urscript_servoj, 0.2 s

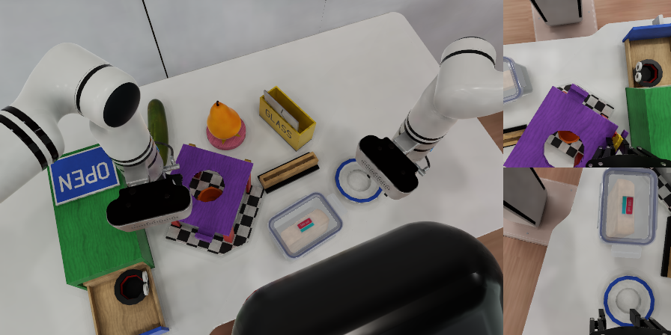R joints 39 68 -140 -97 -108 -70 123, 273 -279 81, -1 0 -100, 97 26 -1, 43. L joints -76 -87 144 66 -87 -77 -228, 366 115 136, 0 0 -100, 13 99 0, 16. Camera 99 56 767, 38 -15 -91, -36 -93 0
servoj([0.6809, 1.1892, -2.4472, -1.6846, -1.8810, -1.2222, 2.1539]) # right
rq_move(83) # right
servoj([-1.3227, -1.5256, 2.5191, 1.1442, -1.5176, -1.3402, -3.9856]) # left
rq_move(192) # left

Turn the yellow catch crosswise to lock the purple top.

rq_move(78) # right
servoj([-1.3018, -1.5459, 2.4766, 1.1375, -1.4738, -1.3681, -4.3634]) # left
rq_move(255) # left
